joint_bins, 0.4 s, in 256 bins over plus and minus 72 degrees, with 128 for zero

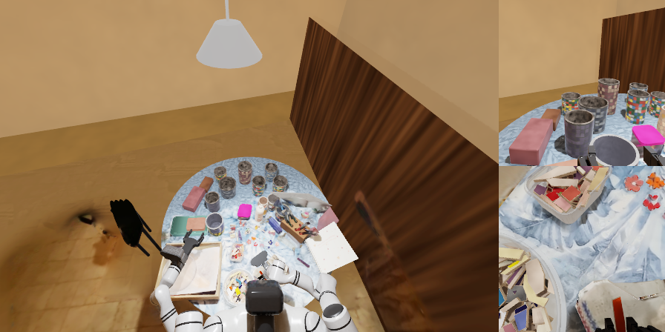R joints 34 118 -132 -97 -154 -89 214, 262 -49 26, 17 12 -98, 54 -84 0, 20. L joints 9 -121 56 104 103 62 -120, 426 313 245, 92 -29 -28, -30 -95 2, 62. Camera -46 60 1306, 67 -3 -74, -3 -100 1

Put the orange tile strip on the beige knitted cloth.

130 127 130 125 130 124 129 77 128 128 128 128 128 128 128 255
